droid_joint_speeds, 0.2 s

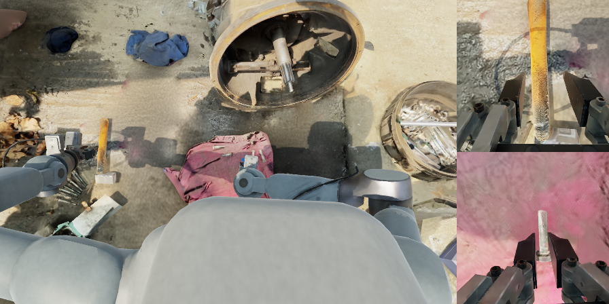R joints -30 68 -68 88 115 1 63, 242 -24 6, 11 -1 -99, -8 -100 0, 13. L joints -15 -9 114 -88 -101 -5 -5, 333 537 121, 46 3 -89, 7 -100 0, 37. Camera 95 33 1187, 22 1 -97, 5 -100 0

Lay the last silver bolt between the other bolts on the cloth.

[0.06, -0.09, 0.04, 0.27, 0.04, 0.02, 0.19, 1.00, 0.00, 0.00, 0.00, 0.00, 0.00, 0.00, 0.00, 0.63]
